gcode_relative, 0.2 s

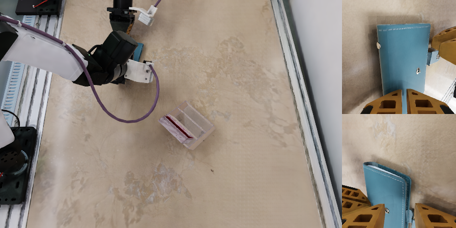R 270 0 26, 19 68 -71, -20 -68 -71, 26. L 251 83 31, -11 -67 -73, -15 -72 68, 0. Camera 382 -537 753, 2 44 -90, 100 -3 1

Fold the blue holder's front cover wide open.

T1 G91 G1 X4.4 Y4.0 Z-0.4 A0.0 B-0.3 C0.0 S25.7
